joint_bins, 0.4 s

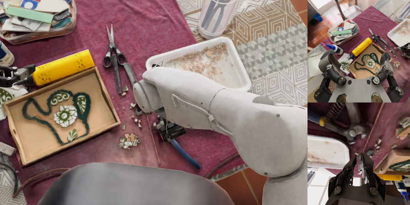R joints 27 -96 -52 -78 -122 -21 -33, 451 19 35, 15 10 -98, -53 85 0, 11. L joints 81 -50 -112 -126 36 -2 -73, 462 355 267, 81 -19 -55, -24 -97 -2, 120. Camera 163 -22 932, 32 3 -95, 10 -99 0

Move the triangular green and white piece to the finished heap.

135 128 137 105 136 111 139 1 128 128 128 128 128 128 128 255
